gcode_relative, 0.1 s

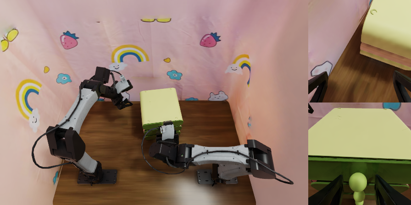R 194 -37 194, 91 16 -38, 18 -98 1, 46. L 364 157 218, 29 -56 -77, -88 -47 1, 98. Camera -133 -6 967, 52 2 -85, 0 -100 -2

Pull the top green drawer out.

T1 G91 G1 X0.0 Y0.3 Z-0.1 A0.1 B0.0 C0.1 S38.3
T2 G91 G1 X0.0 Y0.0 Z0.0 A0.0 B0.0 C0.0 S98.2
